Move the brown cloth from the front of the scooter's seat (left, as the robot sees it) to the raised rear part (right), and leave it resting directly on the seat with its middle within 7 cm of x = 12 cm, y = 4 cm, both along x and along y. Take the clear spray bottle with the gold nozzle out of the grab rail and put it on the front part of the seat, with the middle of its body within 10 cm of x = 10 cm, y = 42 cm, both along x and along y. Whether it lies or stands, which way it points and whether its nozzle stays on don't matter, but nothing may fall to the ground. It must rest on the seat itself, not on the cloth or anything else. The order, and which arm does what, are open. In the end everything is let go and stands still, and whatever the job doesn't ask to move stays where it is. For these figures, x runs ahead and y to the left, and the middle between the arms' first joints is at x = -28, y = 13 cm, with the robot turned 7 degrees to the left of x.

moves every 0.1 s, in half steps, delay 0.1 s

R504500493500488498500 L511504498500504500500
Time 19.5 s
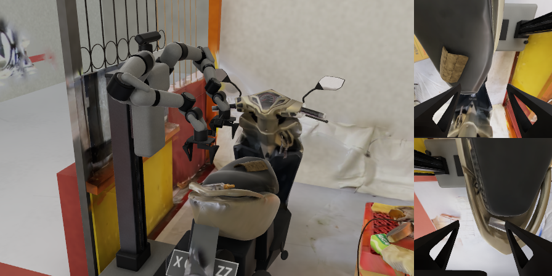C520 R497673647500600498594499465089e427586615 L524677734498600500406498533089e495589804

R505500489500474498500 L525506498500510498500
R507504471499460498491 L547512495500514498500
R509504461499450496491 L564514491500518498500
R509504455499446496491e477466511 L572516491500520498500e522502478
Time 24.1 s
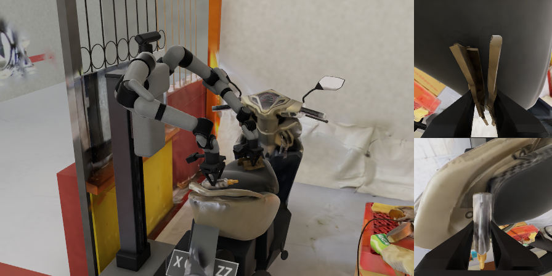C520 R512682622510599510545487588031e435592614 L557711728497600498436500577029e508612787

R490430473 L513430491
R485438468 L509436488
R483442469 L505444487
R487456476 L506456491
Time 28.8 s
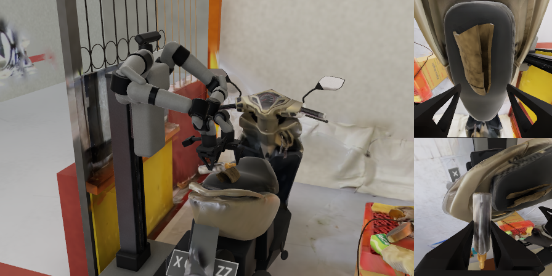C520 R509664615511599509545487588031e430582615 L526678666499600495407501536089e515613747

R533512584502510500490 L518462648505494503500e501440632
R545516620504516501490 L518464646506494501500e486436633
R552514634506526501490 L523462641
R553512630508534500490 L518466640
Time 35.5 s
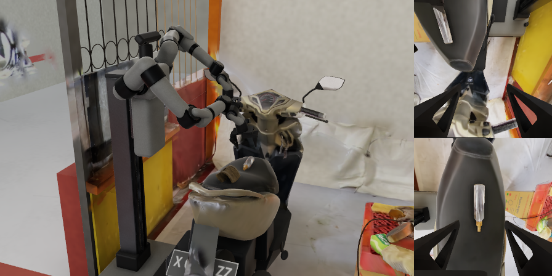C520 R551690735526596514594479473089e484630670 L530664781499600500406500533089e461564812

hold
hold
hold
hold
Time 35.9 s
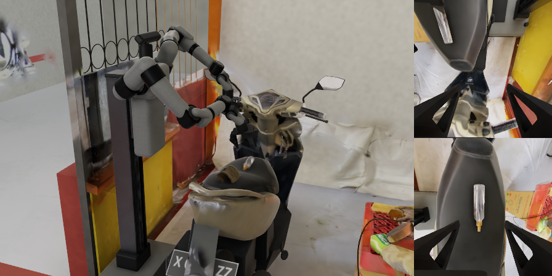C520 R551690735526596514594479473089e484630670 L530664781499600500406500533089e461564812

hold
hold
hold
hold
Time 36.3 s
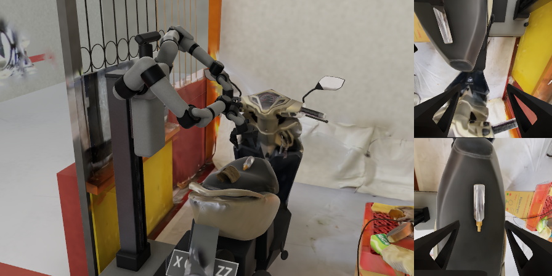C520 R551690735526596514594479473089e484630670 L530664781499600500406500533089e461564812

done
